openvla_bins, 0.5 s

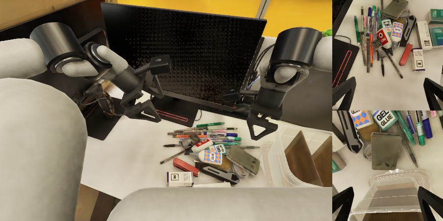R 264 50 477, 2 80 60, 49 -53 69, 80. L -21 -11 442, 64 56 52, -6 71 -70, 89. Base. Camera 538, 0 -69 -72

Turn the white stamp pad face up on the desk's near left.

125 153 157 123 138 136 226 128 128 128 128 128 128 253 128 128 128
